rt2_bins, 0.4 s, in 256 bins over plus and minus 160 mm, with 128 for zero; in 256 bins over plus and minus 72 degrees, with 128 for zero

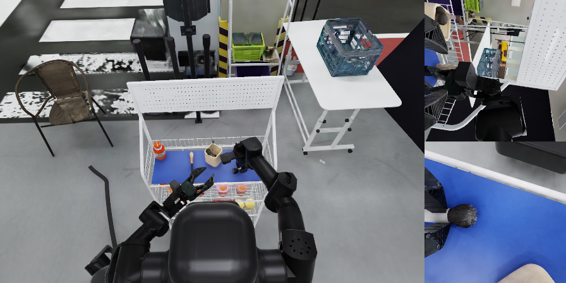R 577 -155 20, -1 3 -100, 94 33 0, 17. L 470 15 203, 70 -71 0, -70 -70 13, 54. Camera -97 -11 1277, 57 1 -82, -2 -100 -2

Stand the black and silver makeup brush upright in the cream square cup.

0 127 129 166 135 126 123 255 128 128 128 128 128 128 101
